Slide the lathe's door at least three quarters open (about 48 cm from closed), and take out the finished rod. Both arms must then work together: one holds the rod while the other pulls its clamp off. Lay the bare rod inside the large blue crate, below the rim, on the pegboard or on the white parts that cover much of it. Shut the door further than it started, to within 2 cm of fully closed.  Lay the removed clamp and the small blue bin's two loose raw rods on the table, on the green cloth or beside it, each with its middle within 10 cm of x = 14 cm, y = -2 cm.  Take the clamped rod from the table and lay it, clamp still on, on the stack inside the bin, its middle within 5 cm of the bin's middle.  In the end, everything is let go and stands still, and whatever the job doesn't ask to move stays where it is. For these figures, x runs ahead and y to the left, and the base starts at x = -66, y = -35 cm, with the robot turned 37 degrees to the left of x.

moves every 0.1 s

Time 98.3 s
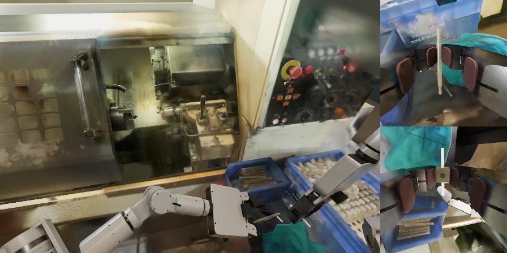C537 R589652325463592488416462462029e644617294 L579671336589543512501525403018e411641281 E500537

R506502487501493497500 L500500500507503501500
R506502487501492498500 L501501500507503501500
R504501490500494499500 L501500500506503501500
R503504491500494499500 L500500499506503501500
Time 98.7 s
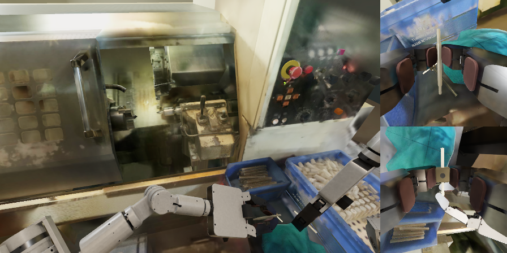C537 R591653321467593486419465453029e646616294 L579671335589543513496535406018e410640283 E500537

R504507490501491498500e508498495 L500500499507504501500
R504508489501491498500e510497495 L500500499508504502500
R505508490501492497500 L500500500508503502500
R503510493501492498500 L500500500507504501500
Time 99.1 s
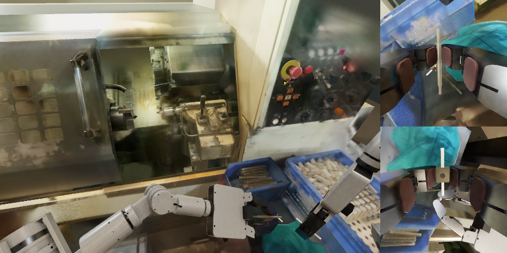C537 R593656317472595484425468442029e648616292 L579671335589543512490546412018e410639284 E500537

R502512495501492498500 L501501500507504501500
R502513495500492498500 L501501500507503502500e504501496
R501513495500492498500e504501495 L500500499507503502500e504502495
R501509496501494499500e506499496 L501499499504502500500
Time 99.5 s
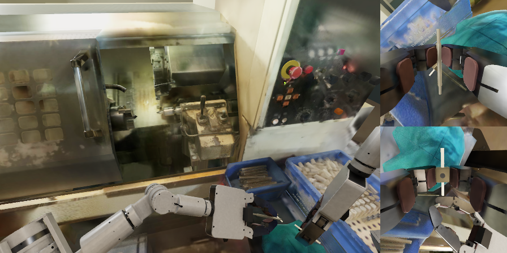C537 R593662315477596482431471433029e647618291 L579672335589545513484554417018e410639284 E500537

R502510496501494499500 L500500499504502500500
R502512496500493498500 L500500499506503501500
R502513495500493498500 L500501500507504502500
R501513496501493498500 L501500499507504502500
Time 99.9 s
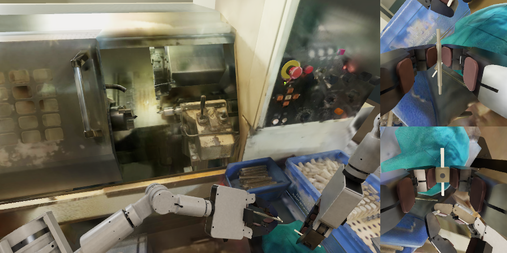C537 R594667313482596481438473426029e647619289 L579672335589545512480561423018e410639285 E500537

R501511496501494498500 L501499500506502501500e503502496
R501511497500495499500 L500500500505502501500e503503494
R500513498500496499500 L500500499504502500500
R500513497500497499500 L500500500504502500500
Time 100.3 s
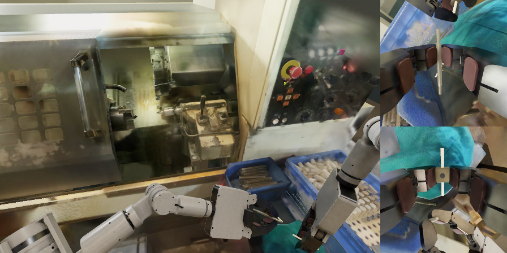C537 R594672312485597480443475422029e647621287 L579672335589545513477567429018e410639284 E500537

R501513497500496499500 L501501498504503501500
R501513497500496499500 L501500499504502501500
R500513497500497499500 L500499500504502501500
R500511498500497499500 L500500500504502501500
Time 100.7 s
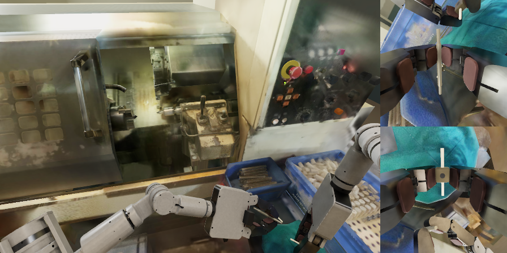C537 R594677312487597480447476419029e646623285 L580672335588545513474570434018e410639285 E500537

R500506498 Le504502494
R500506499e495506495 L500500499503502501500e504503494
R500508500e495508494 L501500499504502500500
R499508499 L501500499504502500500
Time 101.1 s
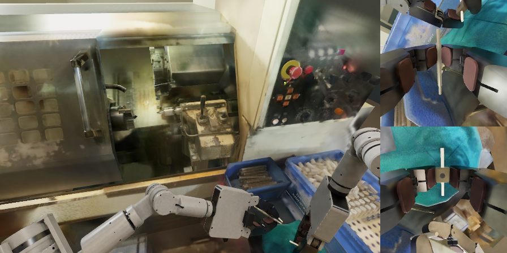C537 R595681311488597480447477418029e645625283 L580672335588545513471574439018e411639284 E500537

R500507499 L500500499503502501500
R500506499 L500500500503501501500
R500506499 L500500500503501501500
R500505500 L500500499503502501500
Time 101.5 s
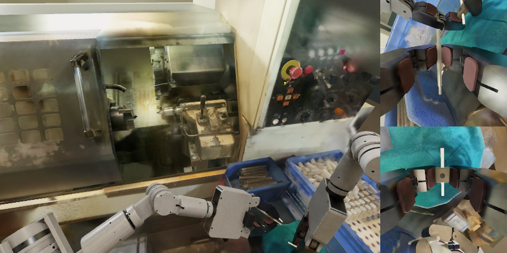C537 R594683311488597480447476418029e645627281 L580673334588546513469576443018e411639284 E500537

R500504500 L500500500503502500500
R500504499e494506496 Le502502495
R499504499e493507496 L500500500502501501500e503502495
R498503499 L501500499506503501500
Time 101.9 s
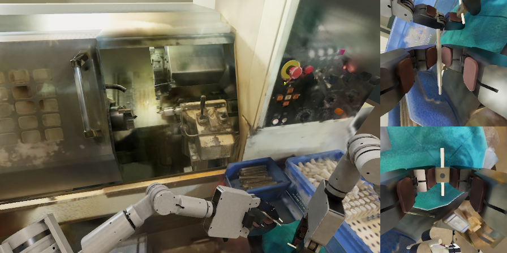C537 R594685311488597480447477418029e644628280 L580673335588546513467579448018e411639284 E500537

R500503500 L501500499510504501500
R500503500 L500500500509504502500
L500500499505503502500
R500501500 L501499500505503501500
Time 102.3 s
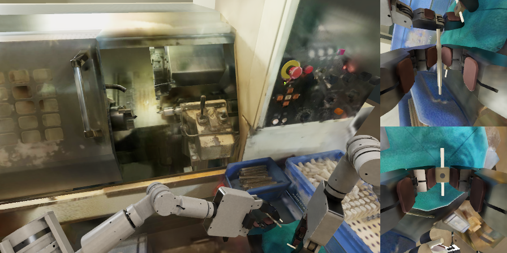C537 R594686311488597480447476418029e644629280 L580673334588546513463583459018e411639285 E500537

R500502500e494505498 L501500499507504501500e501502496
R500502500e494506497 L500501499508504501500e502502495
R499502499 L500500499507503501500
R500500500 L501501499511505502500
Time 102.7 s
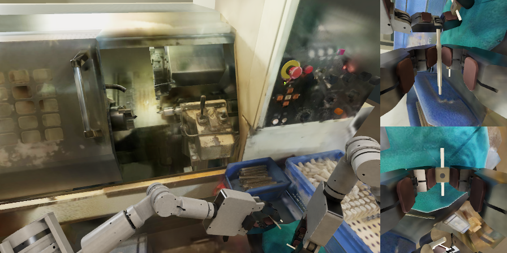C537 R594687311488597480447476418029e642630279 L580673334588546514460586469018e411639284 E500537

L501501499515507503500
R500499500500500500505 L500501499512506503500
R500498499500500500505 L500500499510505502500e503502496
Re494504500 L500500500506503501500e504505491
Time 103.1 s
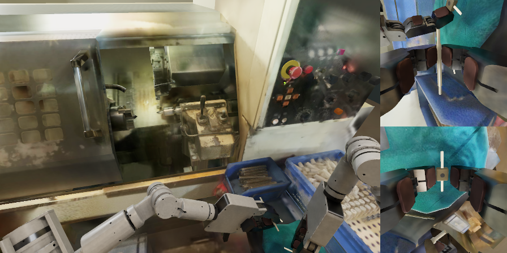C537 R595687311488597479447476418034e642630279 L580674334587547515454588492018e410638285 E500537

R500499500e493504500
R498498501500500501510
R499498500500500500509
hold
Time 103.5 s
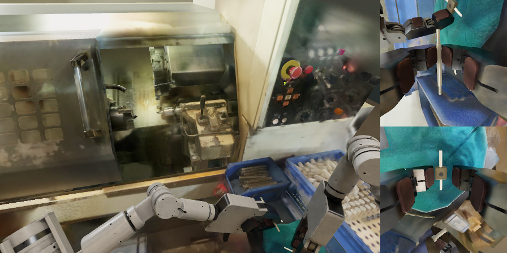C537 R594686311488597479447476418043e640631279 L580674333587547514454588492018e411639284 E500537

R500499500 Le503503494
Le503503494
hold
hold
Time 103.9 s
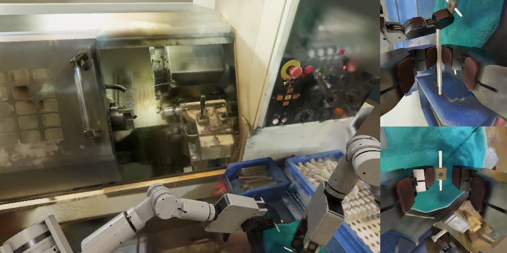C537 R594686311488597479447476418043e640631279 L580674333587547514454588492018e412639283 E500537

hold
R502486503500500500504
R503473505
R502460507
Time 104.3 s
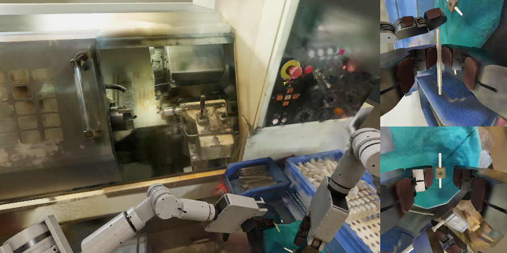C537 R595679311488597478447475419048e639628284 L580674333587547514454588492018e412639283 E500537

R502451507
R498457516501506501500e505472529
R494466523501513501500e512470523
R496480519500512500500
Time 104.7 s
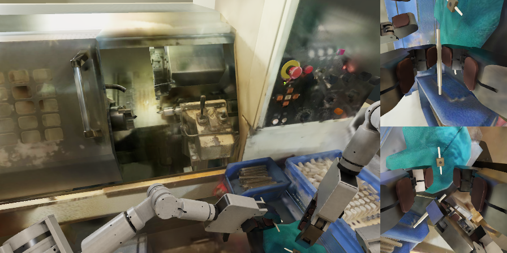C537 R594662318485597481438475425048e640618295 L580674333587547514454588492018e412639283 E500537

R496491515500509500500
R496495513500509500500
R496495512500508500500e507490504
R496495512500508500500e508489504
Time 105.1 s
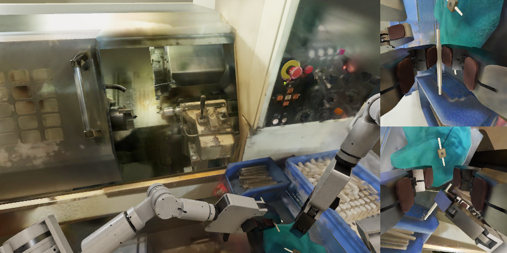C537 R592660323482597482429475435048e641615298 L580674333587547514454588492018e412639283 E500537

R497495512500509500500
R496495512500508500500
R496495512500508500500
R496495512499508500500
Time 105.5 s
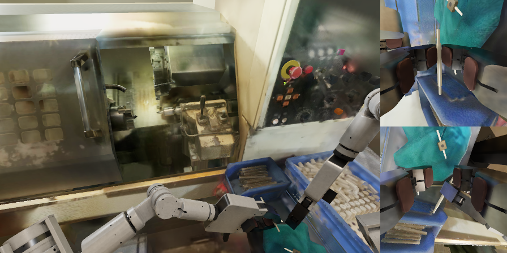C537 R591658328480597484421475445048e641613300 L580674333587547514454588492018e412639283 E500537

R496495512499508500500
R495495512500509500500
R496496512500508500500
R496496512500508500500
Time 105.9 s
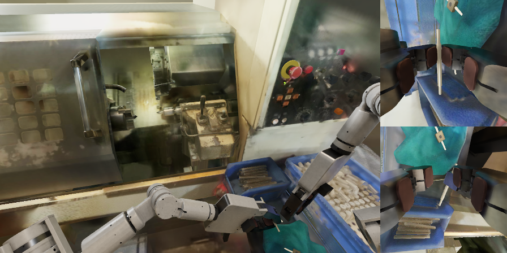C537 R589657332479597486415474454048e640611302 L580674333587547514454588492018e412639283 E500537

R495495512500509500500
R495496512500509500500
R496496512500508500500
R494501510500507500500
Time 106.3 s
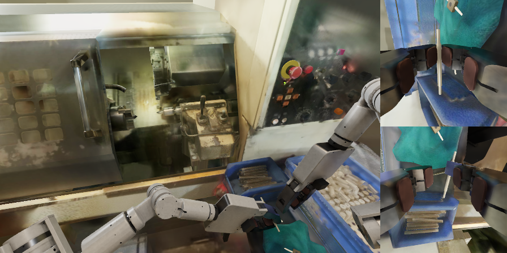C537 R587655338477597489409474468048e638610303 L580674333587547514454588492018e412639283 E500537

R493505507500506500500e489506501
R494506505499505500500e488508500
R492505505499505501500
R494505505500505500500
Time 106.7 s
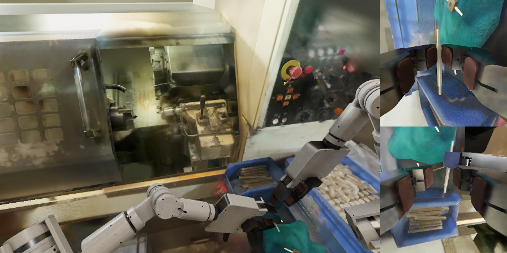C537 R584657342476597491407474475048e635612304 L580674333587547514454588492018e412639283 E500537

R495505504500504500500
R495504504500503500500
R497502502
R498502501500502500494
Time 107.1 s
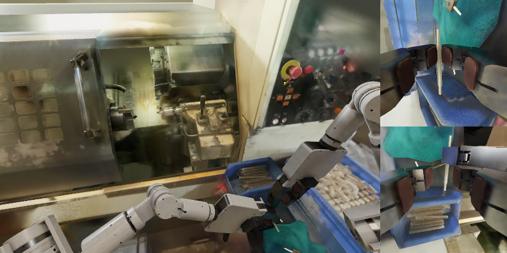C537 R582658343475597492406474480044e634613303 L580674333587547514453588492018e412639283 E500537

R497504502500502500494e492505499
R497504502500501500500e490506500
R496503501500502500500
R497503501
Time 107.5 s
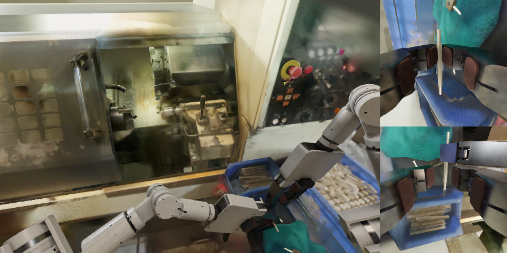C537 R581660344475597493405474482042e631615303 L580674334587547514453588492018e412639283 E500537

R498503501
R498502501500501500500
R498502501
R498502501500501500500
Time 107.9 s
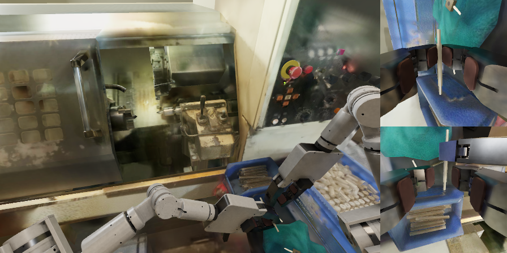C537 R580661344475597494405474483042e631615303 L580674334587547514453588492018e412639283 E500537

R499502501
R499502501499501500500
R498502500e492504500
R498501500500501500500e492505499
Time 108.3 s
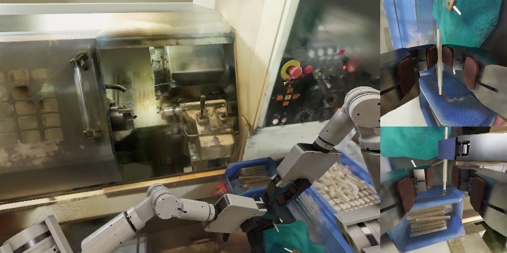C537 R580661345475597493404475485042e630616303 L580674334587547514453588492018e412639283 E500537

R497501501
R499502501
R499502500500501500500
R498501501
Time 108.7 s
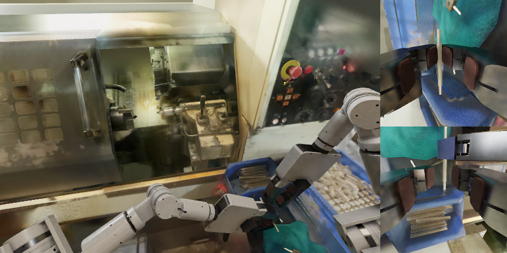C537 R579662345475597494404474486042e629617302 L580674334587547514453588492018e412639283 E500537

R498501501
R499502501500501500500
hold
Re496503499
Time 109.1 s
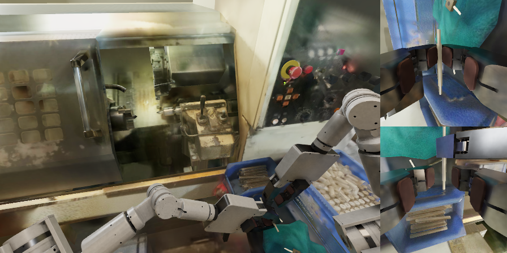C537 R579663345475597494404474487042e628617302 L580674334587547514453588492018e412639283 E500537

Re495502500
hold
hold
hold
R498504499
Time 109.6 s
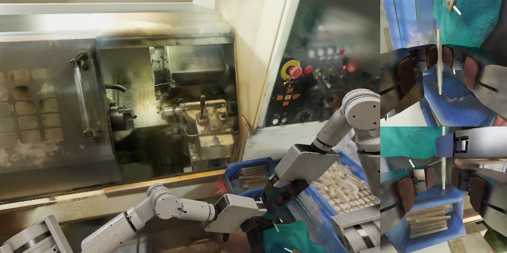C537 R579663346475597494404474488042e627618302 L580674334587547514453588492018e412639283 E500537

R497508499
R497509499
R497508499
R497507499
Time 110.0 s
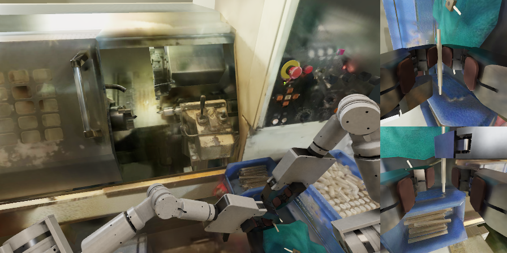C537 R577667345475597494404474488042e627620300 L580674334587547514453588492018e412639283 E500537

R498506499
R498506499
R498505499
R499503499
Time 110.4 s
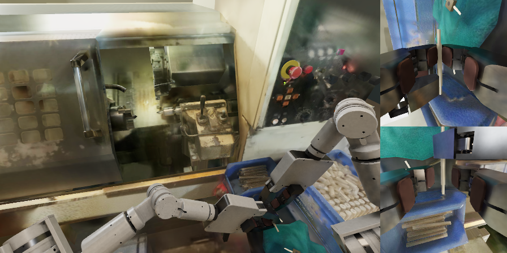C537 R577669345475597494404474488042e627621299 L580674334587547514453588492018e412639283 E500537

R499503499499500500495
R499504500499500500495
R499504500
R499503499e495504498
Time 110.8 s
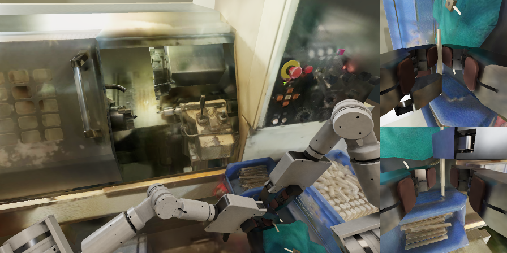C537 R576671345475597493404474488038e627622299 L580674334587547514453588492018e412639283 E500537

R499503500e494504498
R498503500
R499502499
R499502499
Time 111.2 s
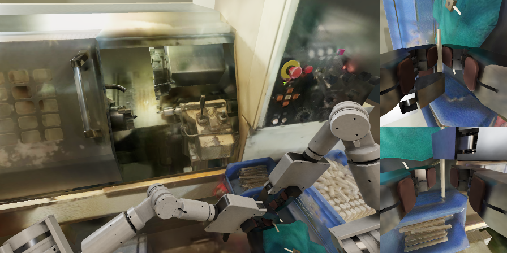C537 R576672344475597493404474488038e625623298 L580674334587547514453588492018e412639283 E500537

R499502500
R499502500
hold
R500502500500499500495
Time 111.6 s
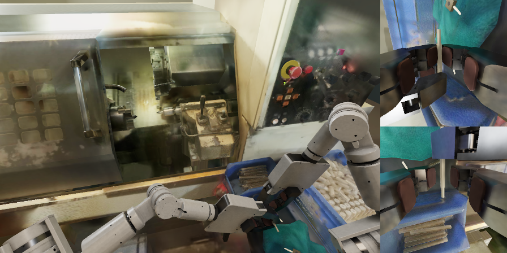C537 R576673345475597493404474488035e625623298 L580674334587547514453588492018e412639283 E500537

R500502500500500500495
R500502500
R499502500
R499502499
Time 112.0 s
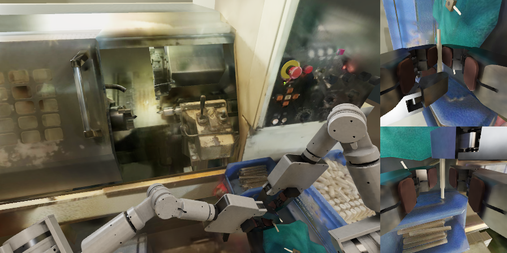C537 R575674344475597493404474488033e625624297 L580674334587547514453588492018e412639283 E500537

R499502499
hold
hold
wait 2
R501500500500500500495
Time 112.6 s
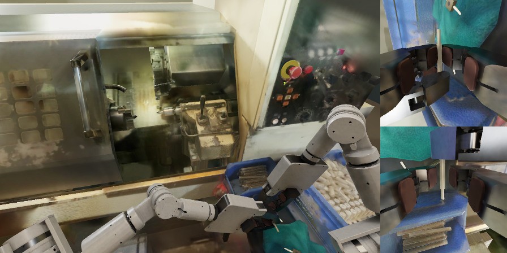C537 R575674344475597493404474488031e625624297 L580674334587547514453588492018e412639283 E500537

R501501500500500500495
R500500501500500500493
R500500500500500500493
hold
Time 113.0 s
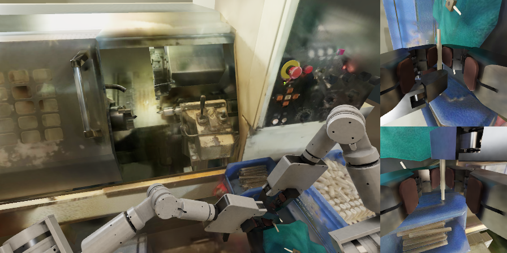C537 R575674344475597493404474488021e625624297 L580674334587547514453588492018e412639283 E500537

hold
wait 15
L500500499500500500512
L500499500500500500512
hold
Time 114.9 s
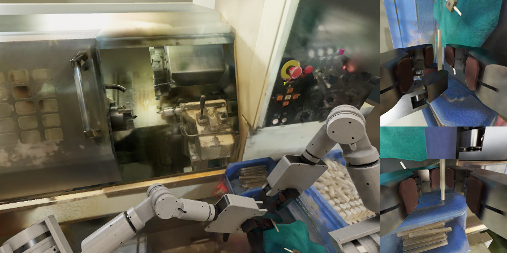C537 R575674344475597493404474488021e625624297 L580674333587547514453588492030e412640283 E500537

hold
hold
hold
hold
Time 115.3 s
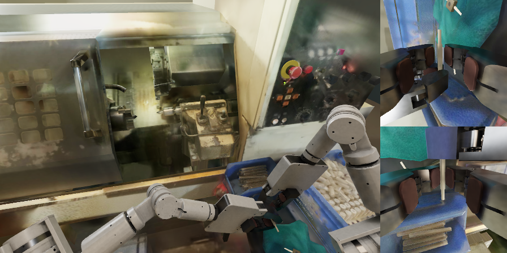C537 R575674344475597493404474488021e625624297 L580674333587547514453588492029e412639283 E500537

hold
hold
hold
hold
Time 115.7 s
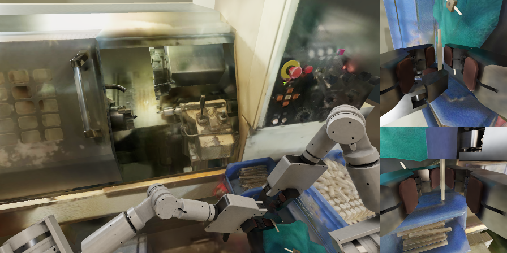C537 R575674344475597493404474488021e625624297 L580674333587547514453588492028e412639283 E500537

hold
hold
hold
hold
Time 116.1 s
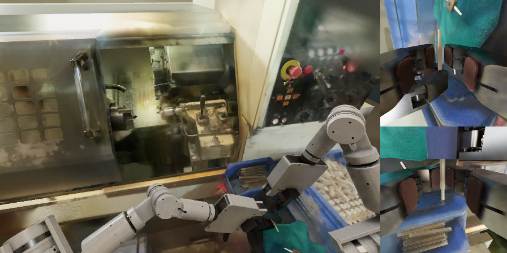C537 R575674344475597493404474488021e625624297 L580674333587547514453588492029e412639283 E500537

hold
hold
hold
hold
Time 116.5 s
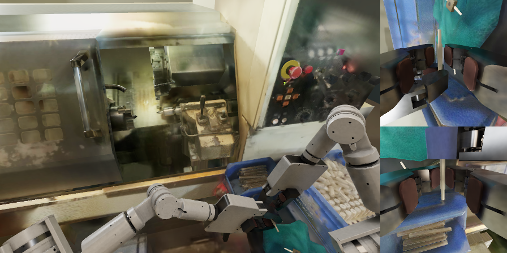C537 R575674344475597493404474488021e625624297 L580674333587547514453588492029e412640283 E500537

L498499499500500500509
L496498499500500500510
R500499500 L492495499500500500508
L489494498500500500506
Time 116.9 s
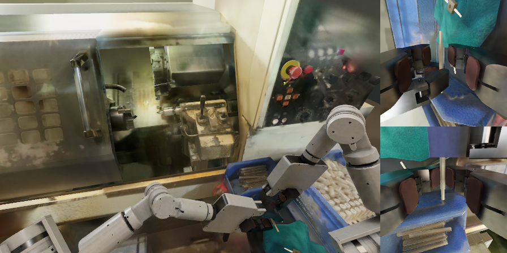C537 R575674344475597493404474488021e625624297 L578672333587547514454588493044e410640283 E500537

L488494498
R501499501 L487494498
L492496500
R500499500 L492495500
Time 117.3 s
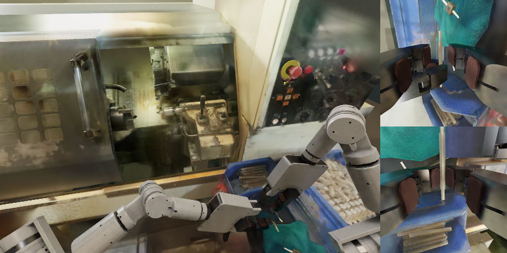C537 R575674344475597493404474488021e625624297 L574670332587547514454588493044e406640283 E500537

R500499499 L489494498
R500498500 L488493498
R500498500 L488493498
R500498500 L488493498
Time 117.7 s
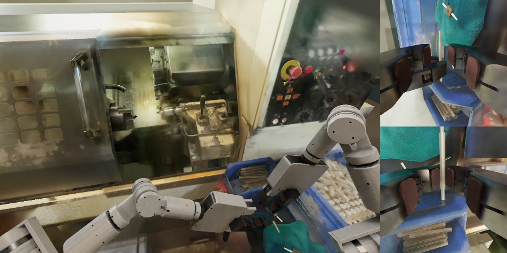C537 R576674344475597492404474488021e625624297 L568667331587547514454588493044e402641283 E500537

R500498500 L488494499
R501498500 L488494499
L490495499
R501493501 L495497500
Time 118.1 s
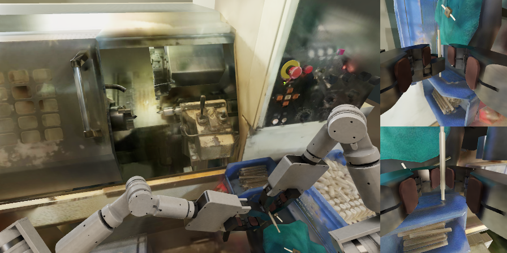C537 R576674344475597492404474488021e625624297 L564665331587547514453588493044e398641282 E500537

R501487501
R501486501
R502486501
R502486501
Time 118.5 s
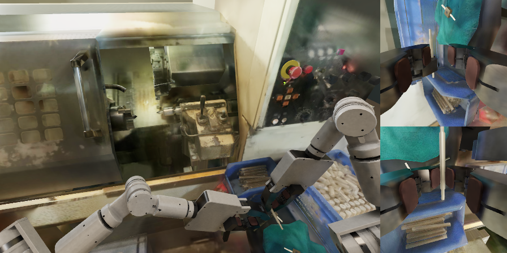C537 R577668344475597492404474488021e625621300 L564665331587547514453588493044e398641282 E500537

R501489501e493497505
R501489501e492497505
R501487501
R502486501
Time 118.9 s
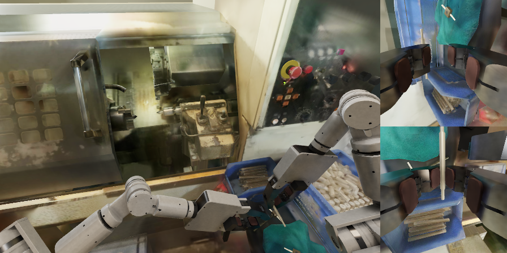C537 R577663344475597492404474488021e623619303 L564665331587547514453588493044e398641282 E500537

R502485501
R502485501
R502486501
R502487501
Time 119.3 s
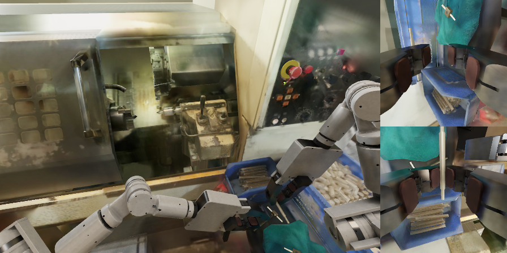C537 R579657344475597492404474488021e622616306 L564665331587547514453588493044e398641282 E500537

R501488501
R501492501e508493503
R501493501e510493502
R503492500
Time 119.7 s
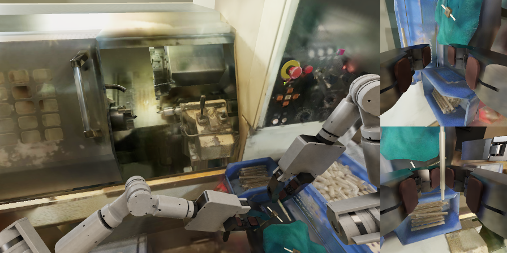C537 R579653344475596492404474488021e624613308 L564665331587547514453588493044e398641282 E500537

R502491500
R501492501
R501493501
R501493500e508493502
